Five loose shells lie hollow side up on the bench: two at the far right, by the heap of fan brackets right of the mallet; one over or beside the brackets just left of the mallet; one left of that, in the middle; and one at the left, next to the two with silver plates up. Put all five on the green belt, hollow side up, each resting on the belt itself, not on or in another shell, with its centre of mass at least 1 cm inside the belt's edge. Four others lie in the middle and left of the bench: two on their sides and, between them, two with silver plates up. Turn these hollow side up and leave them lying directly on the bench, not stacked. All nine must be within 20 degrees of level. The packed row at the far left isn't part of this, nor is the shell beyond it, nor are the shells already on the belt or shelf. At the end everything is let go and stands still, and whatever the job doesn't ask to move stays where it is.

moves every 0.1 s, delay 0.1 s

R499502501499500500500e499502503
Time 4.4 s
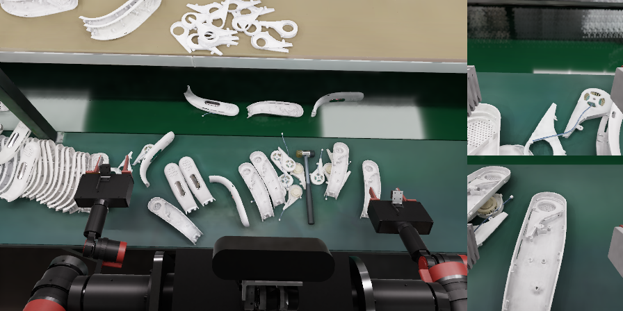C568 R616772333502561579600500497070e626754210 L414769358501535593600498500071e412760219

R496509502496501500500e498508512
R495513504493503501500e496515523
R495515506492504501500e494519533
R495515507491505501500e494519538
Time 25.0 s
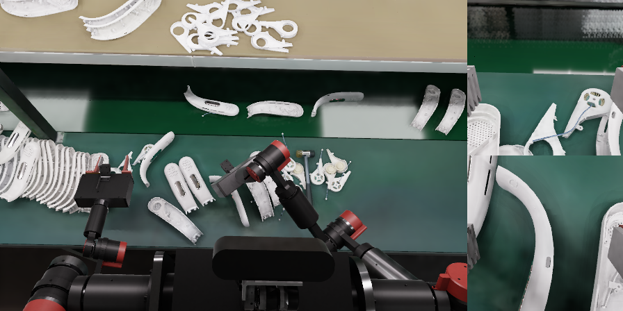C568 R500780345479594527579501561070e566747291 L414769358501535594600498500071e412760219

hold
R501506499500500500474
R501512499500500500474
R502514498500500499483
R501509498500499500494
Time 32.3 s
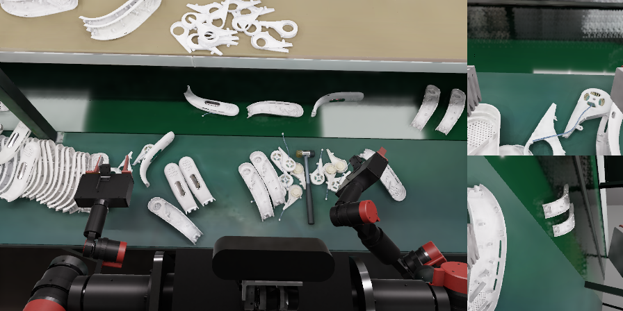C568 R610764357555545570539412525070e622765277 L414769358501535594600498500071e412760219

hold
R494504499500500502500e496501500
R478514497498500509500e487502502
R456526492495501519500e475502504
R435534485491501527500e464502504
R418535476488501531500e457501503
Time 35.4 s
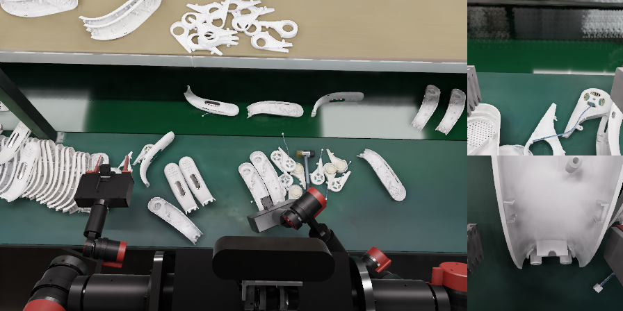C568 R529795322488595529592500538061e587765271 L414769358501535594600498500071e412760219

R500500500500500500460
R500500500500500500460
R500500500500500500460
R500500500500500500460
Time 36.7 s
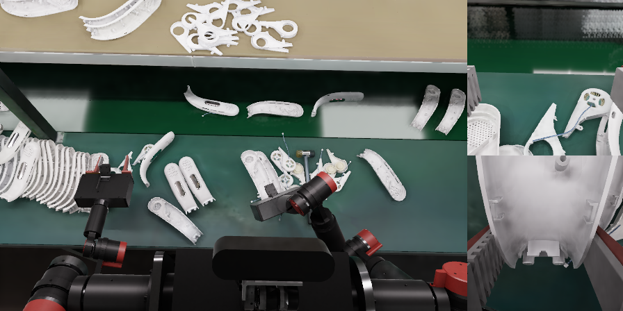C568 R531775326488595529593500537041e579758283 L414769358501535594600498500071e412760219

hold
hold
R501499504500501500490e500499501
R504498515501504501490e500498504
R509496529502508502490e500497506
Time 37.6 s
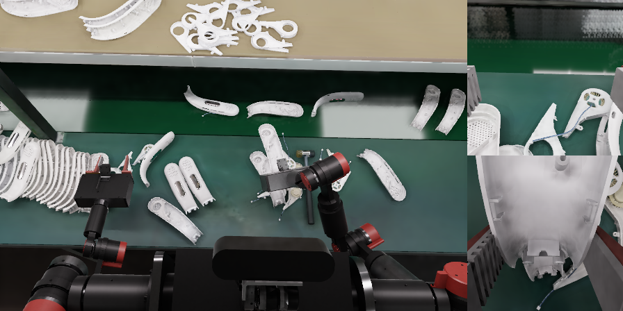C568 R540771347491593535598503518041e578755289 L414769358501535594600498500071e412760219

R552492569504521502490e501488519
R562494567503522502490e501486521
R569498562502522501490e502484522
R573502556501522500490e502483522
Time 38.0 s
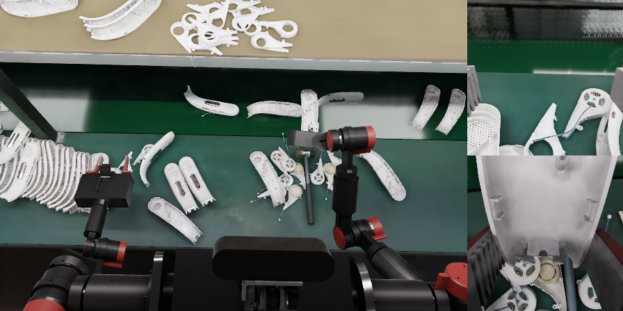C568 R564768375501591541599506486041e579749297 L414769358501535594600498500071e412760219

R575506548500520500490e503482522
R574511538498518500490e503481522
R570516529497516499490e504480521
R562519522496512499490e505480520
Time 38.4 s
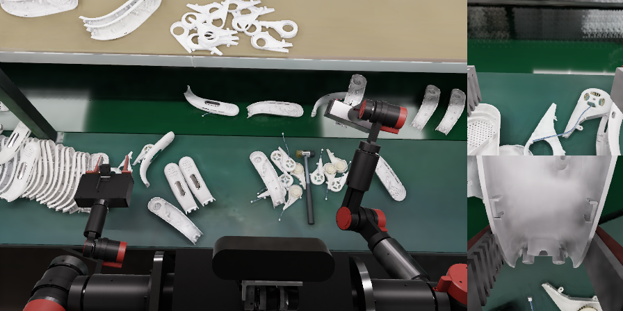C568 R596772393513592538591505458041e580742306 L414769358501535594600498500071e412760219

R553522516496509500490e505480519
R542523513496507500490e505480517
R532524510495504500490e506481516
R523522508496501501490e506482515
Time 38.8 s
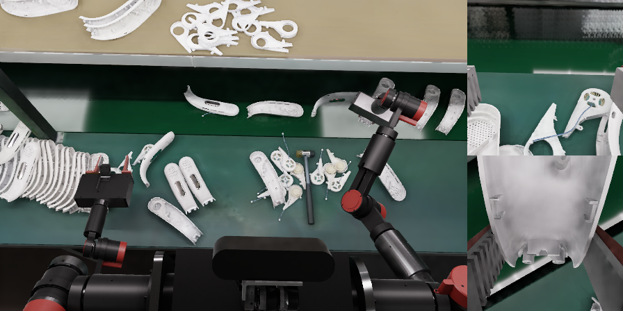C568 R617782399518594530585501447041e582734313 L414769358501535594600498500071e412760219

R515520507497500501490e505483512
R508517508497499501490e505485511
R503513508498498502490e506487510
R501509506499498502490e504490507
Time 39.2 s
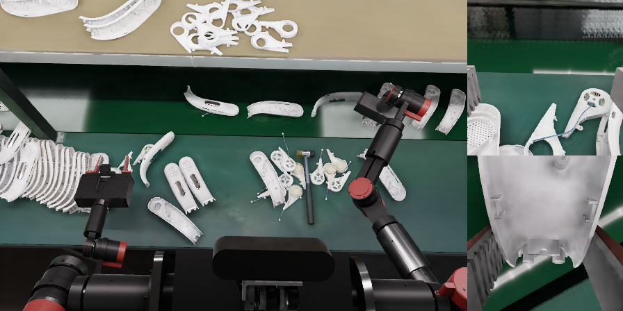C568 R622790402516595526585500447041e584727318 L414769358501535594600498500071e412760219

R499507505499498501490e502493504
R499504503e501496503
Re499499500
hold
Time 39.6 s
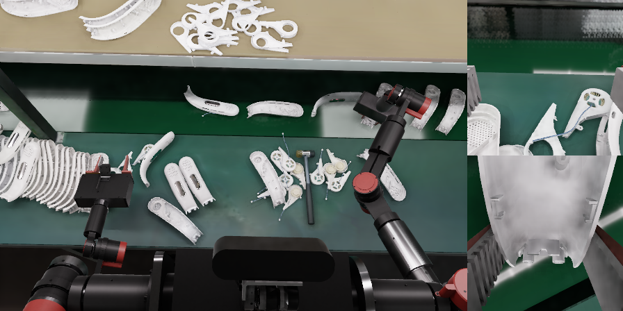C568 R623793404514596525586501449041e586724320 L414769358501535594600498500071e412760219

hold
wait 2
R500506500
R500512500
R500513500
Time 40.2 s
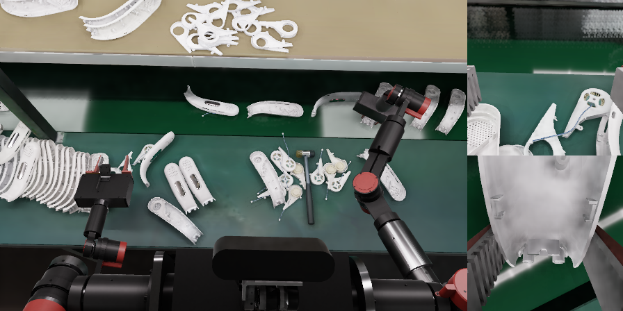C568 R623794405514596525586501450041e586724320 L414769358501535594600498500071e412760219

R500509500
R500505500
R500504500e505509497
R500503500500500500517e505508497
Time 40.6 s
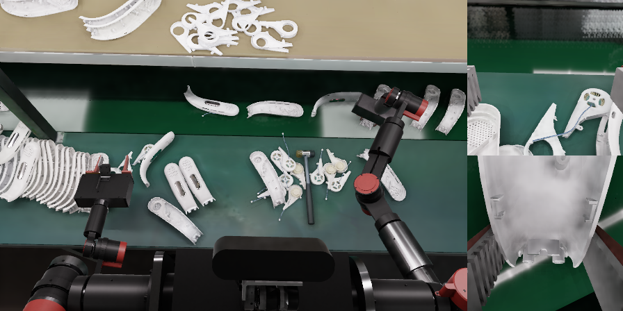C568 R623797405514596525586500450041e587726320 L414769358501535594600498500071e412760219

R501502499500500500517
R501500499500500500514
hold
hold
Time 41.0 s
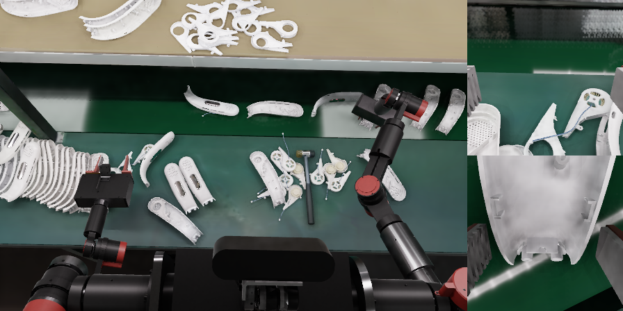C568 R623798405514596525586500450057e588727319 L414769358501535594600498500071e412760219

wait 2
R500480500
R499460500
R499472502
R499493501
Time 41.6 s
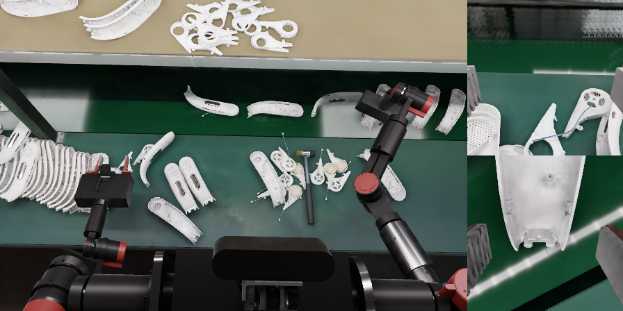C568 R623789404514596525586501449057e587725320 L414769358501535594600498500071e412760219

hold
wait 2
R501500499e499502499
R504501497501500498500e499507496
R508503494501501496500e498513492
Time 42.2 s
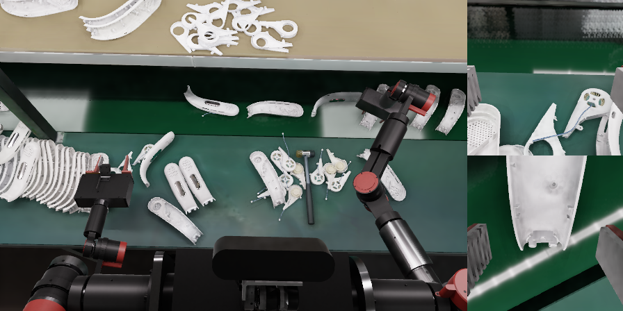C568 R624788404515596525586500449057e586725320 L414769358501535594600498500071e412760219

R511504491502501495500e497518488
R510503490503499494500e496523484
R506501489504498493500e496527480
R499499488505497492500e496531475
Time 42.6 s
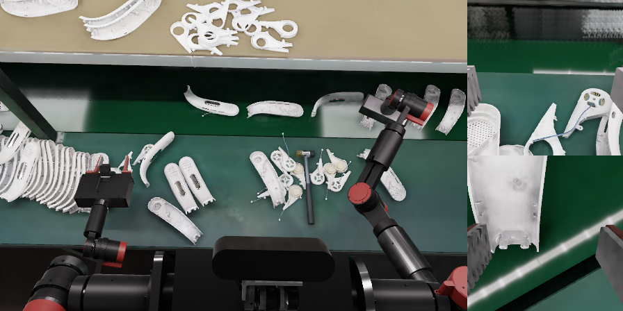C568 R628789401523593529586495449057e585733314 L414769358501535594600498500071e412760219

R490497488506494492500e496532471
R478495488507490493500e496532467
R465494487507488494500e497532463
R451495485507485495500e497530460
